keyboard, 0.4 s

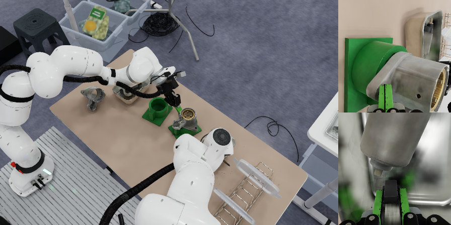R 158 1277 588, -10 97 21, 76 21 -62, 20. L 52 1211 812, 52 65 -55, 44 -76 -47, 0. Camera 1303, 0 83 55, 100 0 0

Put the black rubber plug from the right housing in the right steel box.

R> a1 r10 z15 L> a2 r7 w2
